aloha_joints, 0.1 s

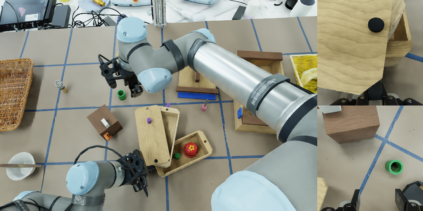R joints 118 -55 77 -118 -81 -89, 562 126 129, 0 18 -98, 89 46 8, 54. L joints -101 -98 -157 -1 67 57, 271 79 21, 15 -43 -89, -95 -33 0, 17. Camera 174 -3 817, 41 3 -91, -3 -100 -4
[-1.760, -1.707, -2.733, -0.017, 1.162, 0.998, 0.20, 2.061, -0.960, 1.352, -2.065, -1.418, -1.561, 0.62]

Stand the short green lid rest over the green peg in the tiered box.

[-1.760, -1.707, -2.733, -0.017, 1.162, 0.998, 0.00, 2.063, -0.787, 1.161, -2.025, -1.350, -1.348, 0.61]
